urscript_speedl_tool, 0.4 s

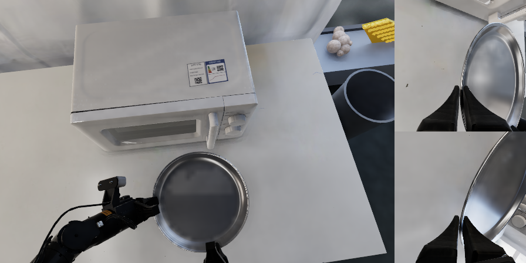R 43 676 -64, -1 78 62, -21 -61 76, 5. L -116 675 49, 56 74 38, 79 -61 2, 5. Camera 781, 0 94 34, 100 0 0

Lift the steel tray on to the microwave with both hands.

speedl(in_tool([0.040, 0.061, -0.027, -0.12, 0.25, -0.35]), a=5) # right
rq_move(255) # right
speedl(in_tool([-0.002, -0.042, -0.116, 0.09, 0.32, -0.30]), a=5) # left
rq_move(255) # left
